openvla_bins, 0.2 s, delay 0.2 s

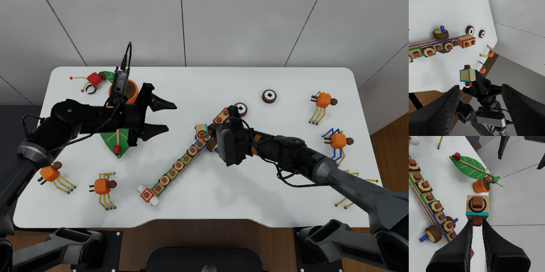R 26 -15 707, -74 -25 62, -13 -86 -50, 13. L -92 -46 643, 80 -2 61, 37 -78 -50, 61. Camera 854, 1 -38 -93

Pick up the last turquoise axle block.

130 119 117 125 111 132 0 134 124 123 121 144 121 158
